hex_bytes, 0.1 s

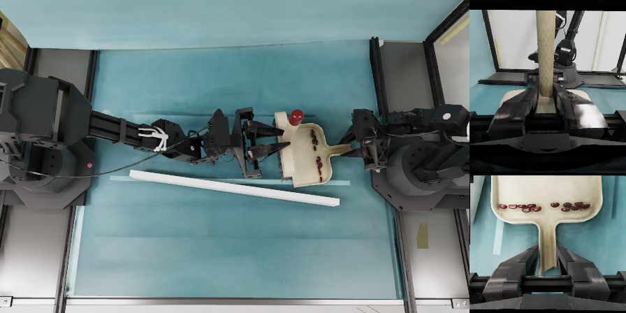R 315 772 224, -53 85 -8, -11 2 99, 25. L 124 616 202, 98 -15 10, 11 1 -99, 18. Camera 795, 3 97 25, 100 -3 0

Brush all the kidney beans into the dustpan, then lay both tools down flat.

8618268077EB830810FFF83E7CD7697CB7EF7F3FFF
